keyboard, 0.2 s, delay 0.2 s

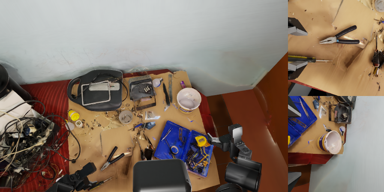R 360 1038 328, -25 58 77, 95 1 30, 107. L -281 1202 122, 34 91 23, 55 0 -83, 58. Camera 1292, 0 89 45, 100 0 0

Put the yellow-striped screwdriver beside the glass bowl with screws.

L> f5 s9 e1 j1 x7
